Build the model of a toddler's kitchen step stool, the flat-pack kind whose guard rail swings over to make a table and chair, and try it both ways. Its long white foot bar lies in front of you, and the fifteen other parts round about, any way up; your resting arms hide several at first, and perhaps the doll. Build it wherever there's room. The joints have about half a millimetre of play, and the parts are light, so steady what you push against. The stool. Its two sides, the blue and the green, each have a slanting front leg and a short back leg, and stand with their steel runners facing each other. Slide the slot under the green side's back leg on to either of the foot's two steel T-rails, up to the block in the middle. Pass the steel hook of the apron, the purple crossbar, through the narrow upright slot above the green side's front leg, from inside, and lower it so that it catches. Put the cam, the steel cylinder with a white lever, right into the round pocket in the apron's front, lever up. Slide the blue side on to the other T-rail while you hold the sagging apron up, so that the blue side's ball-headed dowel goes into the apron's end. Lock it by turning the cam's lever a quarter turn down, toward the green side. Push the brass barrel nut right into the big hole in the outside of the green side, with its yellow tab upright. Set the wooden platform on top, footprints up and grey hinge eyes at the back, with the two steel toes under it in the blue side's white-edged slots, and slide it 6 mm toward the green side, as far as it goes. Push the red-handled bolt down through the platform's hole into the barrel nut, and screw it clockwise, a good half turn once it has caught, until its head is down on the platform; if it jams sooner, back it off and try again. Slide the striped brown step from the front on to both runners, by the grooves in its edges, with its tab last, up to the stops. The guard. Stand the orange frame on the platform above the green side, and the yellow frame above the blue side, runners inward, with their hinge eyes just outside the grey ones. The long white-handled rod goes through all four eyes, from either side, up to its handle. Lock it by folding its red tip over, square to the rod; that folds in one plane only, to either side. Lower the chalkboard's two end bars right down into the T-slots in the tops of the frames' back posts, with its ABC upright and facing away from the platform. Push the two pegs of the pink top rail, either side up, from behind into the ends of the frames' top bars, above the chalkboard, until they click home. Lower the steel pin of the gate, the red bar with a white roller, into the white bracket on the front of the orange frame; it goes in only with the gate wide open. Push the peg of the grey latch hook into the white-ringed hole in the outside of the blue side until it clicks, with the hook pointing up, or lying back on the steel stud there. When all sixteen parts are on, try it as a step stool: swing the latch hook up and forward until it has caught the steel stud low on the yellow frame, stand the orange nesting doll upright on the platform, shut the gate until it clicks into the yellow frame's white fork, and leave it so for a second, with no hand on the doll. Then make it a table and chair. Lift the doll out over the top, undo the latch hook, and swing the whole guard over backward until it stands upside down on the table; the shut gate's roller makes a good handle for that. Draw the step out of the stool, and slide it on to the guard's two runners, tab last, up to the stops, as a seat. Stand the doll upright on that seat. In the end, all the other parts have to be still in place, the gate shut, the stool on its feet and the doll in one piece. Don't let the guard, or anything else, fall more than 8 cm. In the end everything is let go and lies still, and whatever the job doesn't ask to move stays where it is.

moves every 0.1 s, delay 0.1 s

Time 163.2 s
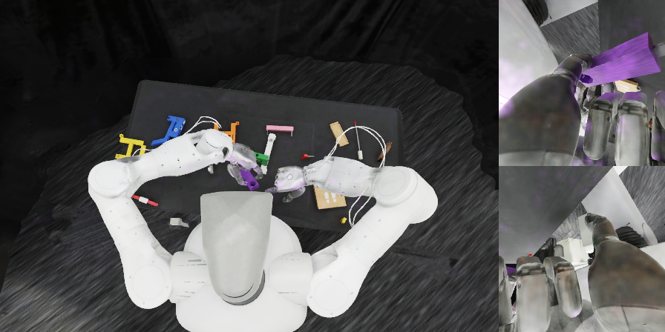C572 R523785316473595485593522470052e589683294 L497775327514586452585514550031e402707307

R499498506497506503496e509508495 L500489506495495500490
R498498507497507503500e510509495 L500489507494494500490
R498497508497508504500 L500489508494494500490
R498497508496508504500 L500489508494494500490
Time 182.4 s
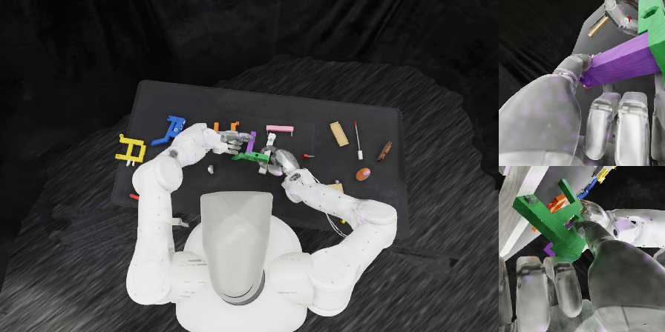C572 R508802358417550524473500404018e593739283 L498801377600504491496600499032e430721315

hold
L500499502
hold
L500499499500500500519
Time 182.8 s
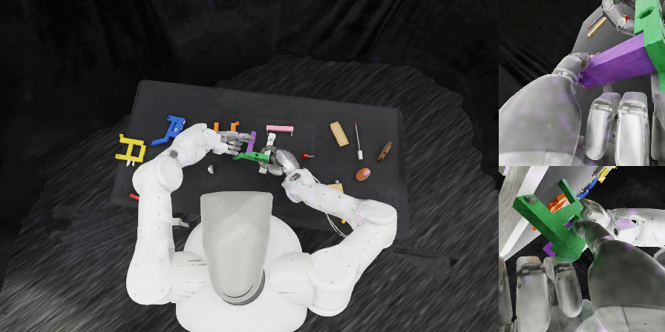C572 R508802358417550524473500404018e593739283 L497801377599504491495600499035e430721315

L499499497500500500519
L497498498500500500510
L497499499
hold
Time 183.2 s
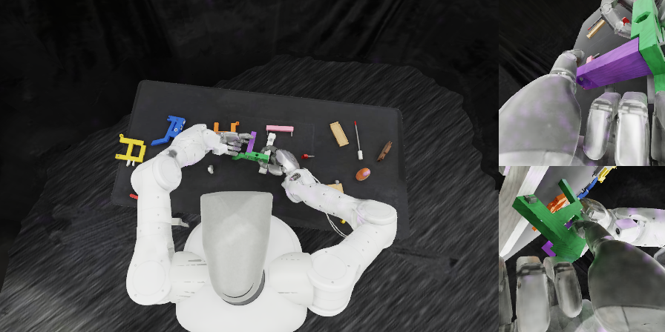C572 R508802358417550524473500404018e593739283 L497801376599504491496600499052e429720315

hold
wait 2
R500500500500500500514
R500500500500500500509
R500500500500500500507
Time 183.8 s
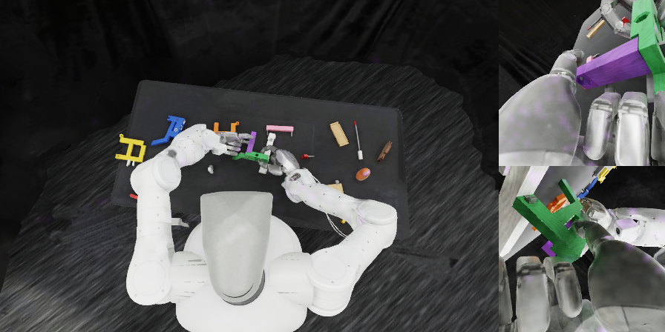C572 R508802358417550524473500404022e593739283 L497801376599504491496600499052e429720315

hold
hold
hold
R501500499500500500519
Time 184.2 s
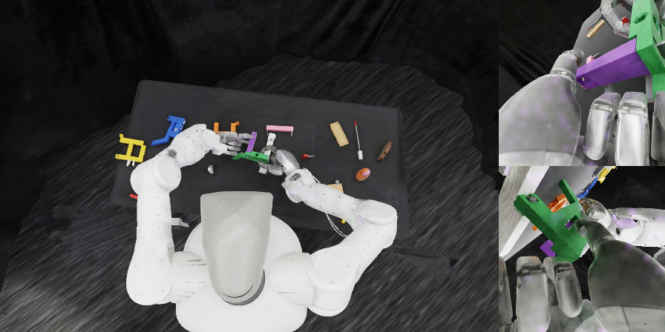C572 R508802358417550524473500404022e593739283 L497801376599504491496600499052e429720315

R502501499500500500519
R503502498500500500510
R503502498
R502501499
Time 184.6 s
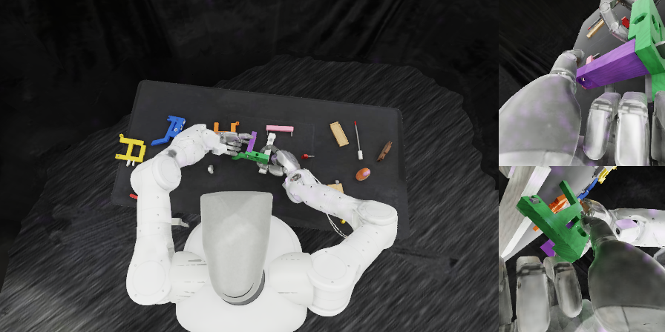C572 R509803357417550524473500404039e593739283 L497801376599504491496600499052e429720315

hold
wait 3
R502498499
R503495499
R506492499
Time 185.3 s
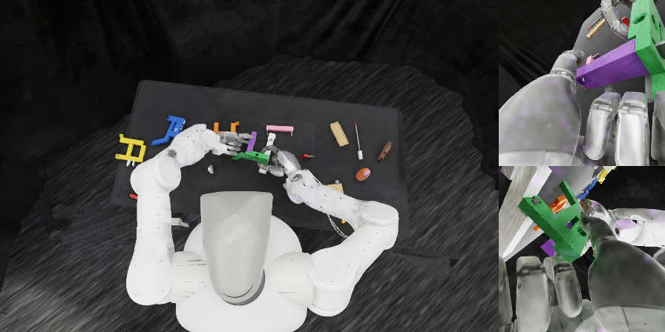C572 R509802357417550524473500404039e594739282 L497801376599504491496600499052e429720315

R508490499
R507491499
R507491499
R508490499
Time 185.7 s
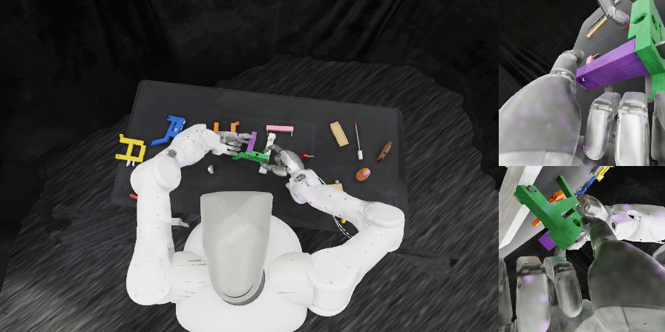C572 R512798356417550524473500404039e597736281 L497801376599504491496600499052e429720315

R507492499
R505494500
R504495500
R502497500
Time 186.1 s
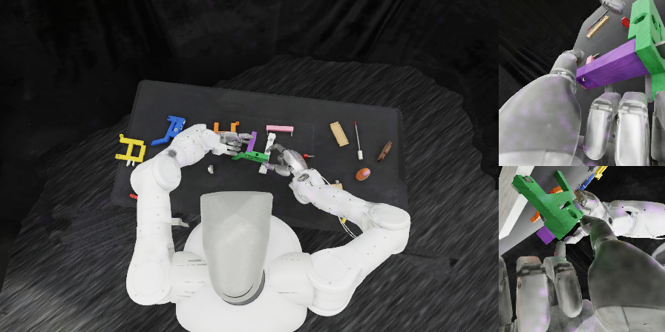C572 R515795356417550524473500404039e599734279 L497801376599504491496600499052e429720315

hold
hold
hold
L497498500
L494496500
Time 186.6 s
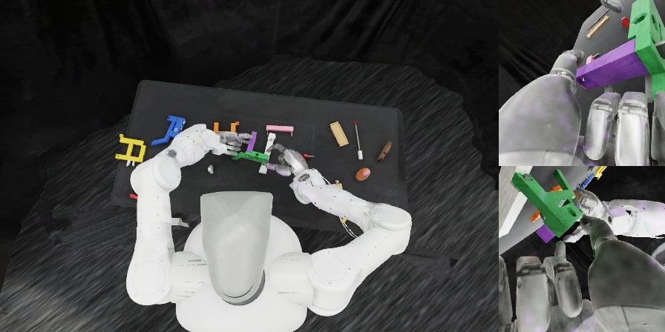C572 R515795355417550524473500404039e600733279 L497801376599504491496600499052e429719315

L491494501
L489493501
L488492501
L492495500
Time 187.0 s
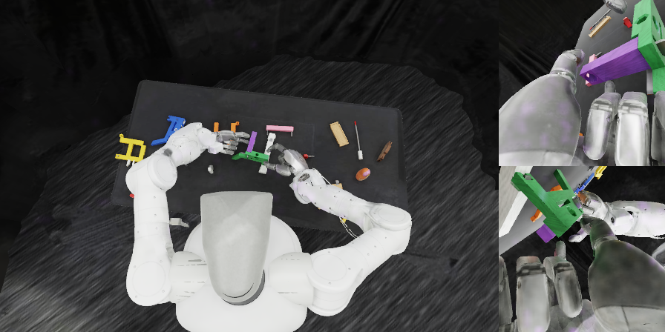C572 R515795356417550524473500404039e600733279 L493798377599504491496600499052e426717315

L491497501502499501500
L489497503503498501500
L487495505503498501500
L488496504503498500500
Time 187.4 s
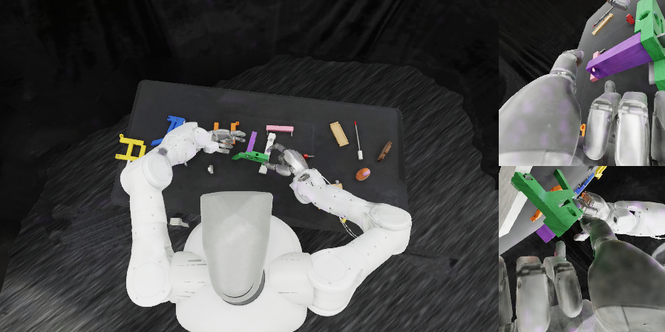C572 R515795356417550524473500404039e600733279 L488796378600505493495600502052e423714315

L488498505505498501500
L488499506506497501500
L488499507506497501500
L487500506506497501500
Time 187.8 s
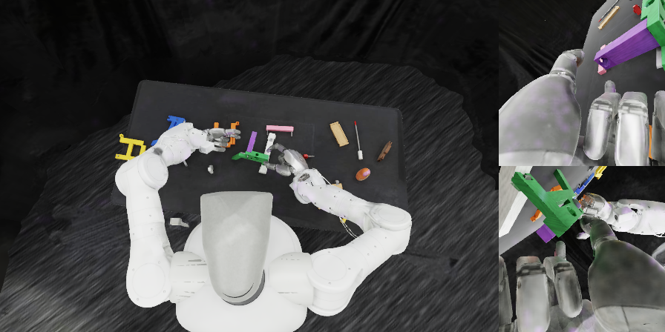C572 R515795356417550524473500404039e600733279 L483795380600507497494599509052e421713315

L489500506506497501500
L489500506506497501500
L488500507506497502500
L487501507507497502500
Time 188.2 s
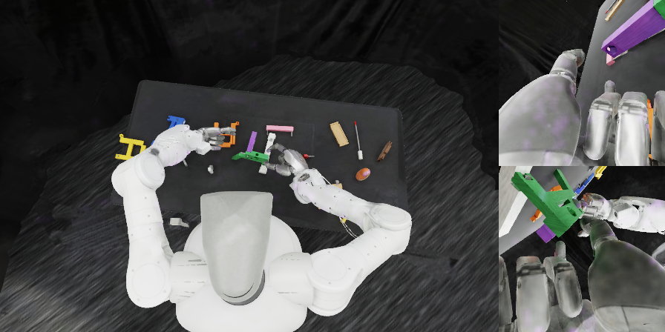C572 R515795356417550524473500404039e600733279 L478795383600508502492598518052e419712314

L488500507507497501500
L489501506506497501500
L489501506506497501500
L488501506506497501500
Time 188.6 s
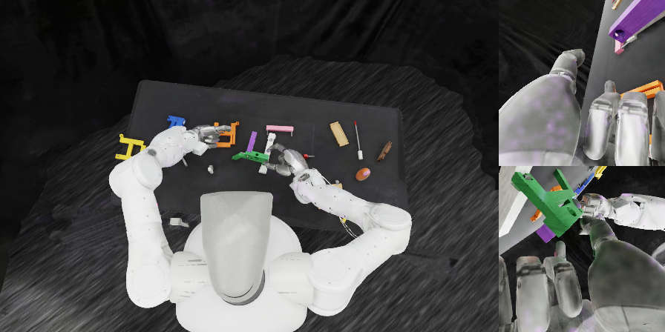C572 R515795356417550524473500404039e600733279 L473795387599509507489595528052e417712314

L488501506506497501500
L490501505505497501500
L491500505505497501500
L492500504504498501500
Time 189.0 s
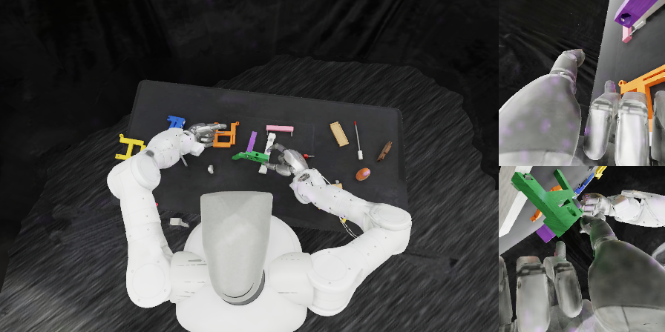C572 R515795356417550524473500404039e600733279 L469795389599509513487593536052e416712313

L493501503504498501500
L493501503504498501500
L494501503503499501500
L494501503503499501500
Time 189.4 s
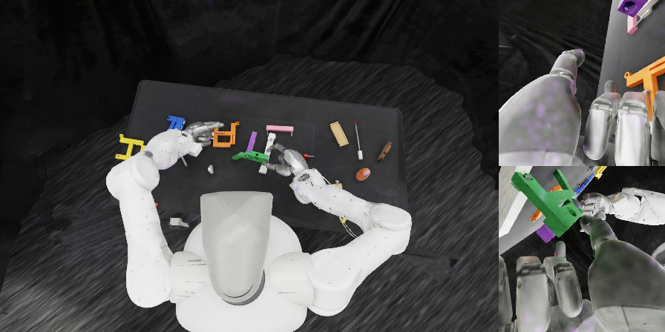C572 R515795356417550524473500404039e600733279 L466795391598510516484590541052e415713313

L495501503502498501500
L495501503502498501500
L496500502
L496501502502499500500
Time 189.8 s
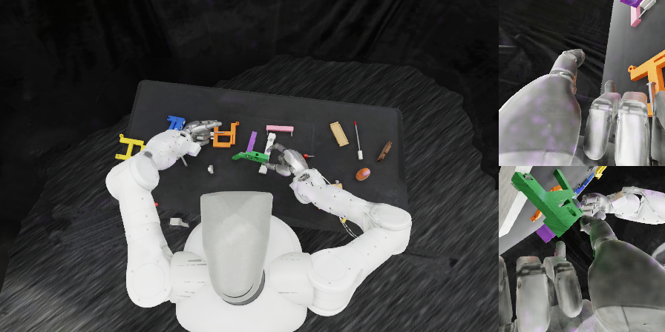C572 R515795356417550524473500404039e600733279 L464795392598510518483588544052e415713313

L497501502
L497501501502499500500
L497500501
L497501501501499501500
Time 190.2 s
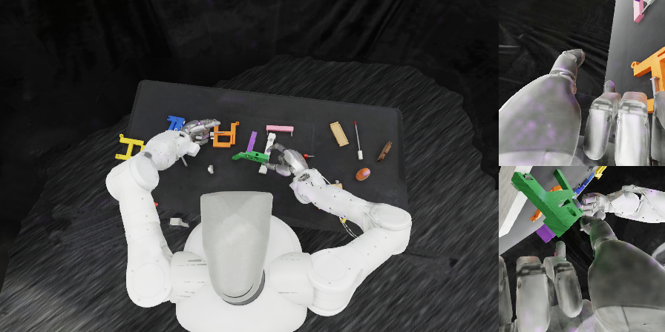C572 R515795356417550524473500404039e600733279 L462795393598510520482587546052e414714313

L498500501502499501500
L497500502
L497500502502500500500
L497501501
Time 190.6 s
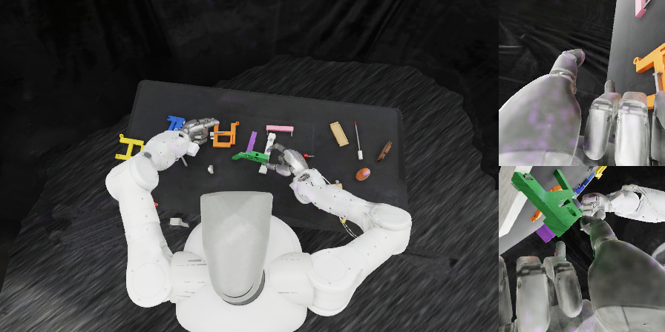C572 R515795356417550524473500404039e600733279 L461795394597510521481586548052e414714312

L497501501501499500500
L497501501502499500500
L498501501
hold
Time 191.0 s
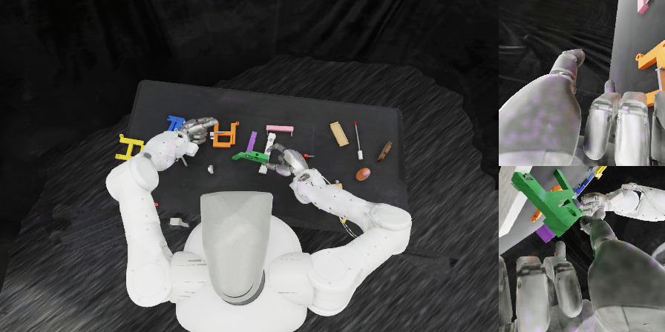C572 R515795356417550524473500404039e600733279 L460795395597509522481584550052e414715312

hold
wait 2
R496496499500499498500
R491492499500498497500
R492494499500498498500
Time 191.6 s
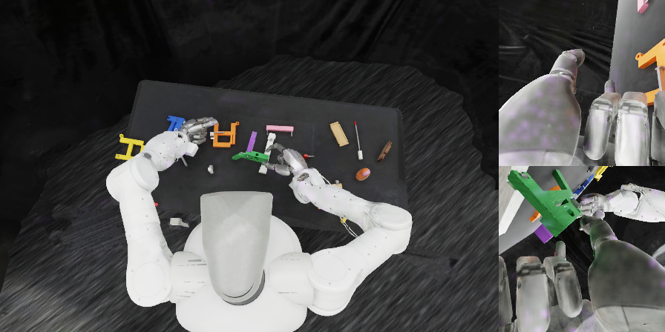C572 R514794355417552523474501403039e600732280 L460795395597509522481584550052e414715312

R491495498500498497500
R489494498500497496500
R488493498500497496500
R488494498500497496500
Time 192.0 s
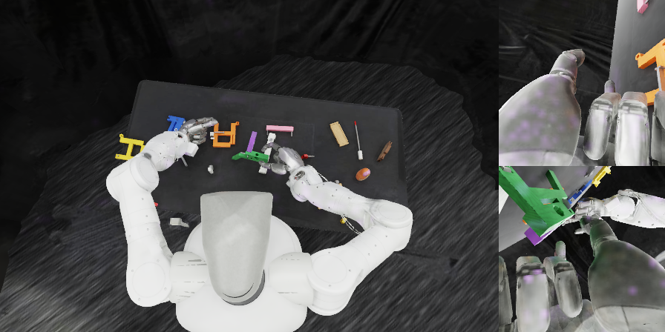C572 R510791355419556520477502403039e599730281 L460795395597509522481584550052e414715312

R487493498500497496500
R488493498499498496500
R487495498499497496500
R486497498500497496500
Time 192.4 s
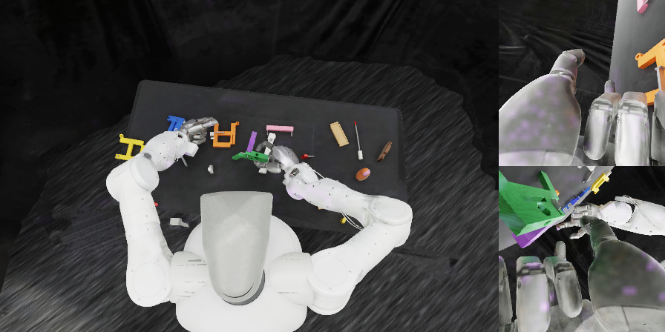C572 R504788354422561516481502402039e598728284 L460795395597509522481584550052e414715312

R486497498500497496500
R487497497500497495500
R487496497500497495500
R486497498500497496500
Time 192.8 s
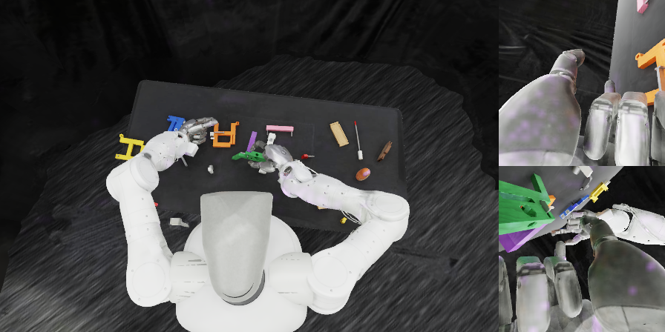C572 R499787354426566513486503401039e596727288 L460795395597509522481584550052e414715312

R489498498500497497500
R489499498500497496500
R487500498500497496500
R486500497500497496500
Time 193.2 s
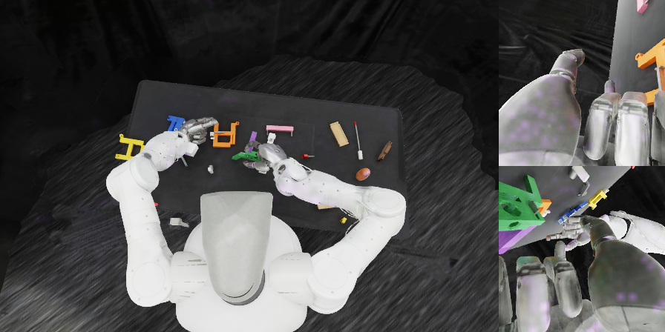C572 R494786353429570509490504401039e594726291 L460795395597509522481584550052e414715312

R486501498500497495500
R485500498500497495500
R486500498500497495500
R491500498500498497500
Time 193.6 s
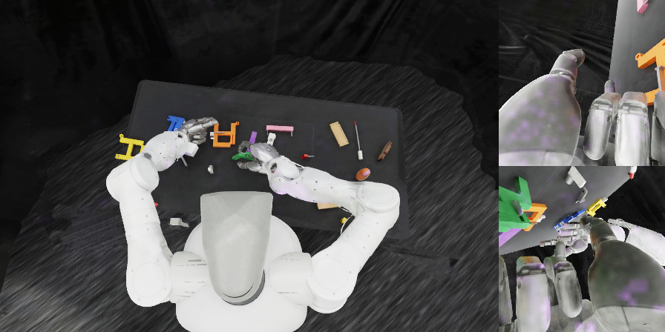C572 R488786352434575506495504400039e590726295 L460795395597509522481584550052e414715312

R491502498500498497500
R488504498500497496500e488494511
R486504498500497496500e486493512
R486503498500497496500
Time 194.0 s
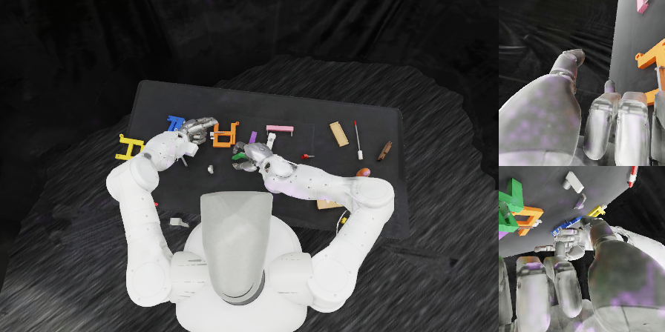C572 R483787352438579504499504400039e586724299 L460795395597509522481584550052e414715312

R486504497499497495500
R486504498500497495500
R489503498500498497500
R490504498500498497500
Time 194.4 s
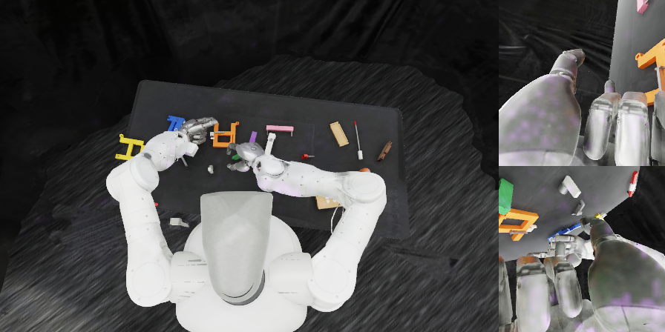C572 R477788351443582501503504400039e580723303 L460795395597509522481584550052e414715312

R489506498500497496500
R487506498500497496500e484493510
R487507498500497496500e483492510
R487506498500497496500
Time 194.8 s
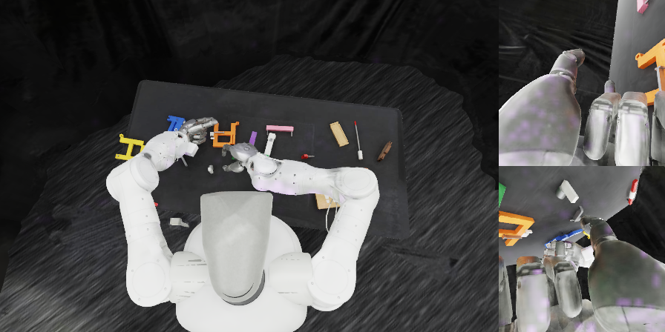C572 R472791350448585499508503400039e575722306 L460795395597509522481584550052e414715312

R488507498499497496500
R488507498500498496500
R493504498
R494504498500498498500e490494505
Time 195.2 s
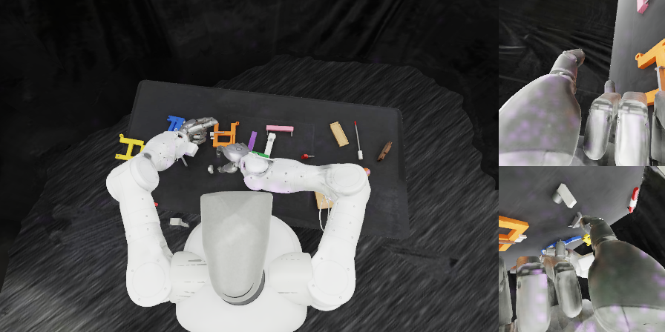C572 R468793350453588497511502401039e569722309 L460795395597509522481584550052e414715312

R493506499500498497500e487493506
R492506499500498498500
R493506499499499498500
R493506498499499498500
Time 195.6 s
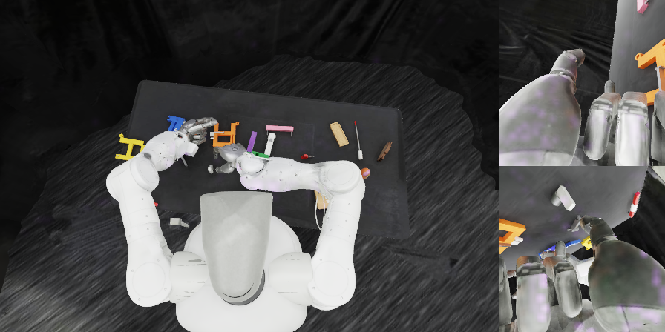C572 R465795350456590496514502401039e565720310 L460795395597509522481584550052e414715312

R494505498500499498500
R495505499500498498500e489493504
R496505499e489491504
R495503499500499499500
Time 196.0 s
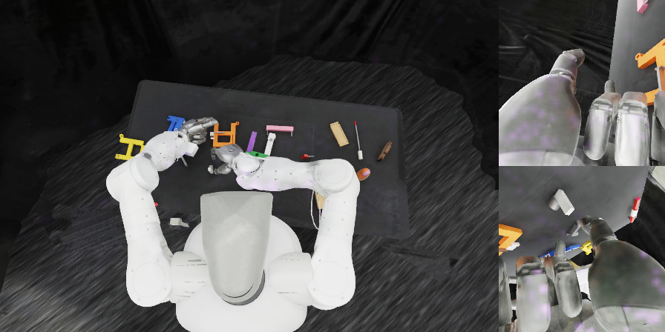C572 R463797349459591494515501401039e561720312 L460795395597509522481584550052e414715312

R496503499
R497503499500499499500
R497503499
R497503499500499499500e491494502
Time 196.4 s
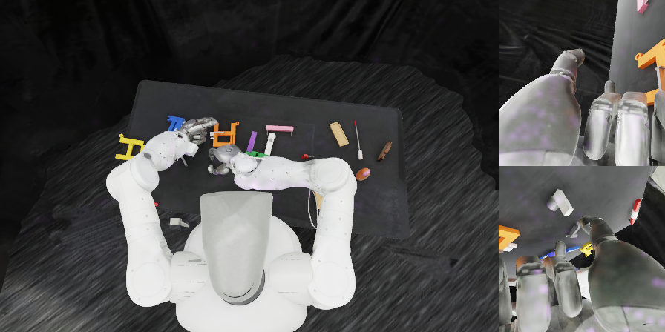C572 R461798349460591494517501401039e558719312 L460795395597509522481584550052e414715312

R497503499e491492503
R497502500
R498503499500500499500
R498503499
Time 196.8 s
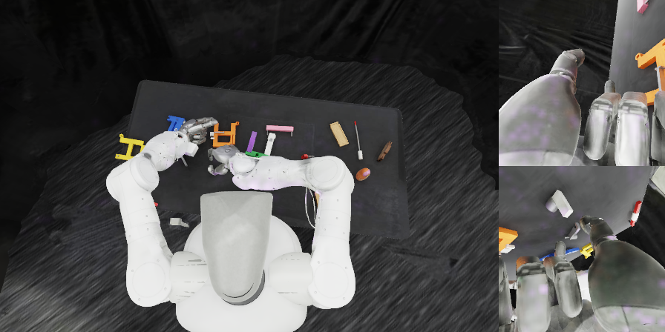C572 R460800349461592494517501402039e555717313 L460795395597509522481584550052e414715312

R497503499500499499500
R497503499
R498503499499499499500e492495501
R498504499e492494502
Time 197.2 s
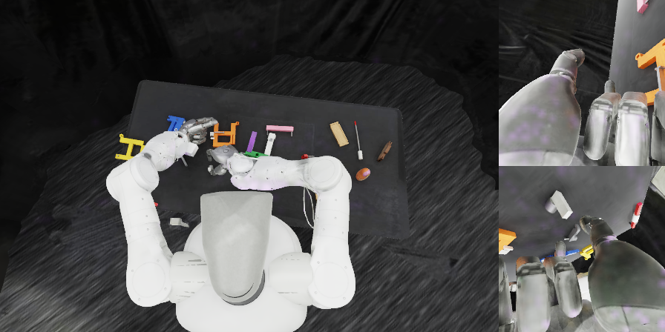C572 R459801349463592493518500402039e554717313 L460795395597509522481584550052e414715312

R498502500
hold
hold
hold
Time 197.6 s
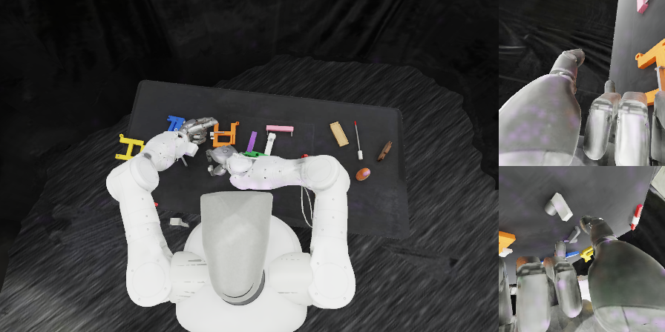C572 R459801349463593493519500402039e552716314 L460795395597509522481584550052e414715312

hold
R498504500
R498509500
R497512499
R497514499
R496514499
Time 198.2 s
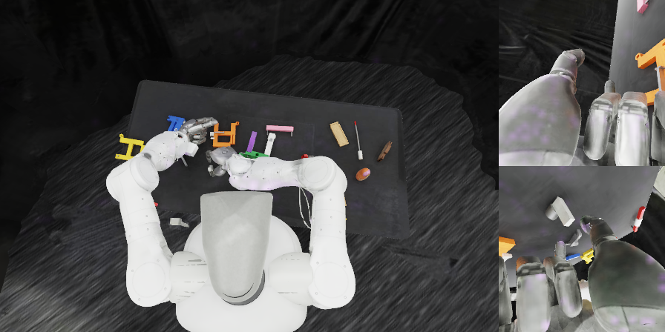C572 R458805349463593493518500402039e550719313 L460795395597509522481584550052e414715312

R498509499499500499500
R498508499500500499495
R497510499500500500495
R497508499
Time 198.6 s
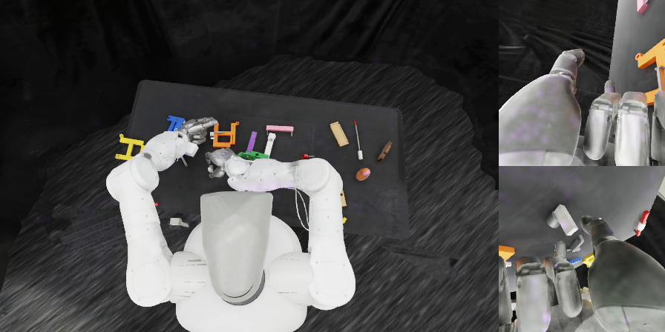C572 R457810349464593493518499402038e548721313 L460795395597509522481584550052e414715312

R498504500500500500494
R498502500500500500494
R497502500500500500490
R497501500500500500493
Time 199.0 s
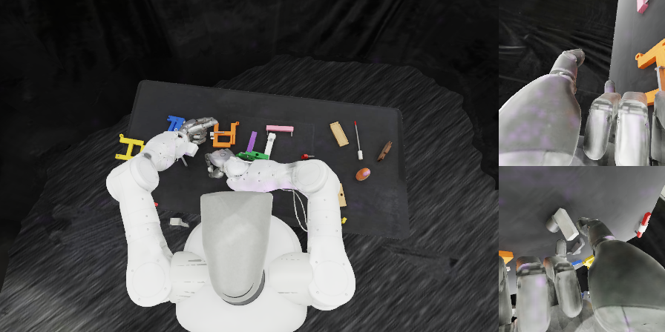C572 R456812349463593492518499402028e546723313 L460795395597509522481584550052e414715312

R498500500500500500494
R499500500
R499501500500500500481
R500500500500500500483
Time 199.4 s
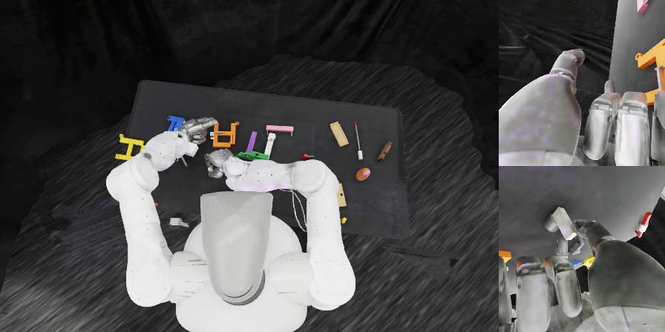C572 R455812349463593493518499402017e546723313 L460795395597509522481584550052e414715312

R500500499500500500489
R500500500500500500489
R500500500500500500489
R500496500
R500492500
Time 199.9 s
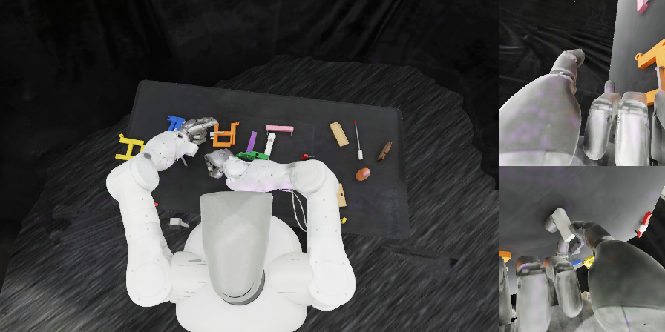C572 R455811349463593492518499402014e546723313 L460795395597509522481584550052e414715312

R500488501
R500486500
R500485501
R500491501
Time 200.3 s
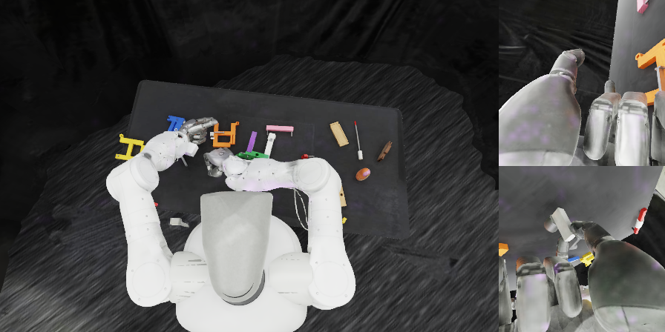C572 R455807348463593492519499402014e547720313 L460795395597509522481584550052e414715312

R500493501
R500491500
R500494501
hold
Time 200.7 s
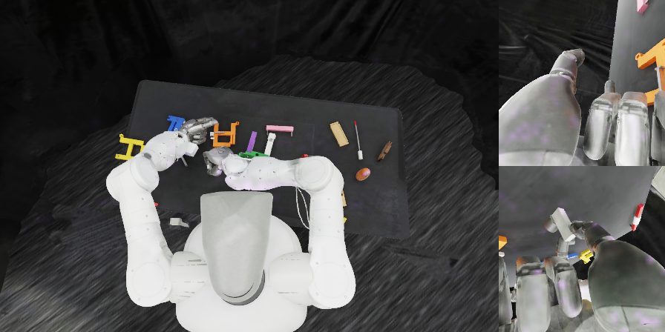C572 R455803349463593492519499402014e548718314 L460795395597509522481584550052e414715312

hold
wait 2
R502495500499502501490
R504490501498505502490
R505487502497506503490
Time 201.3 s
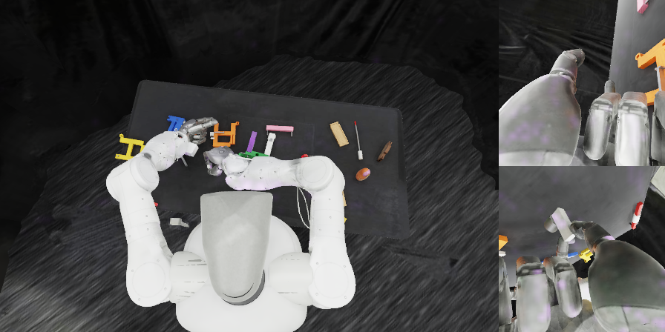C572 R455802348462592492516498401014e549717314 L460795395597509522481584550052e414715312

R505486502497506503490
R505486503497507503490
R505487502497507503490e504486501
R504491502498504502490e499485502
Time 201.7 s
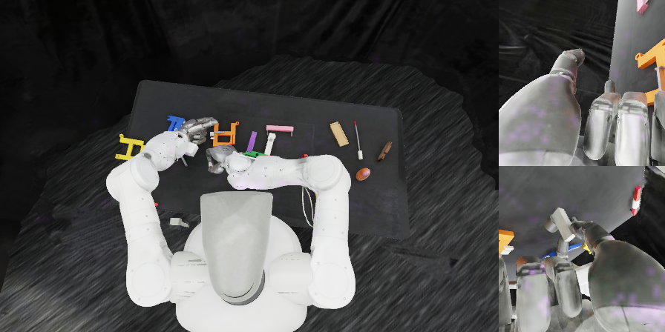C572 R457796349457590492507494400014e553715314 L460795395597509522481584550052e414715312

R504491502498504502490
R505489501497507503490
R506487503497508504490
R506488503497507504490e502484501
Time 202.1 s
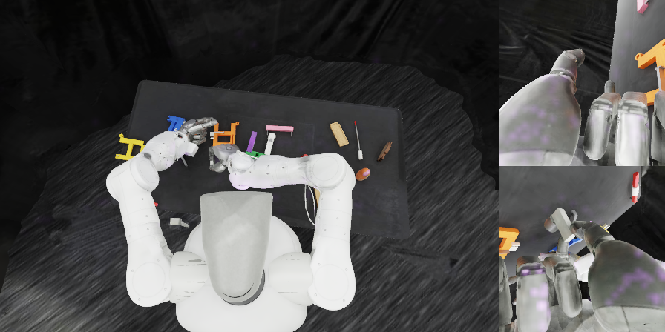C572 R459792350453588492499490401014e555711314 L460795395597509522481584550052e414715312

R507489503496508504490e500480501
R507488502496508504490
R507488502496509504490
R505490502497507503490e500486500
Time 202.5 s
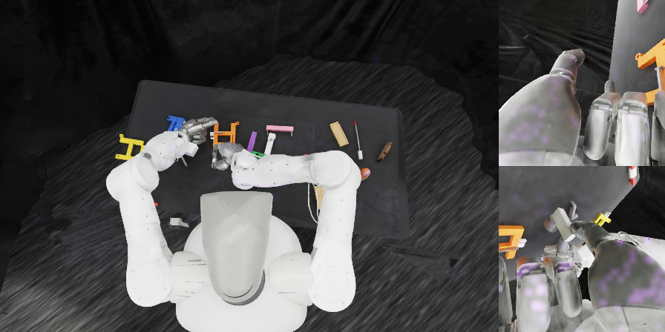C572 R462787350447584493487484402014e557705314 L460795395597509522481584550052e414715312

R506491502497507503490e498482500
R507489503497508504490
R508488503496509505490
R505492502497506503490
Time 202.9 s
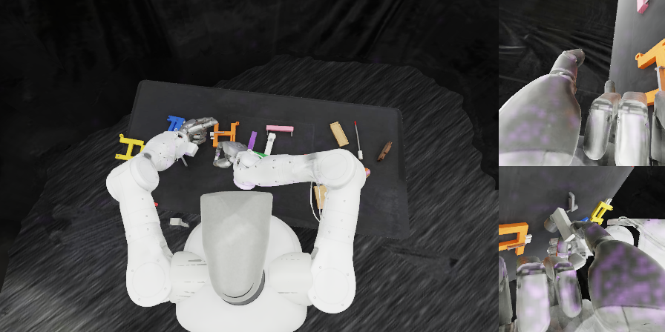C572 R465783351441581495477478405014e558701313 L460795395597509522481584550052e414715312

R505493502497507503490e497484499
R507490503496509504490e497481498
R508489503496509504490
R509490503495510505490
